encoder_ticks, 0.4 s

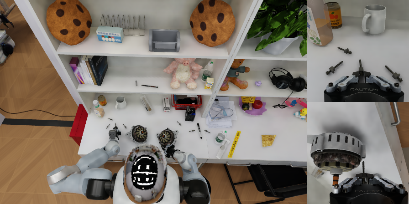R joints -92 72 25 134 139 28 61, 343 -77 100, 54 48 -69, -83 41 -37, 10. L joints 56 -37 20 -103 -69 2 -49, 522 306 8, 81 16 -57, 18 -98 -1, 10. Camera -143 -26 1368, 57 2 -82, 5 -100 1
1002,2873,2328,3576,3625,2370,2739,10,2688,1628,2277,873,1265,2071,1491,10

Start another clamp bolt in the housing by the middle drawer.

998,2871,2339,3562,3633,2356,2732,0,2688,1628,2277,873,1265,2071,1491,0
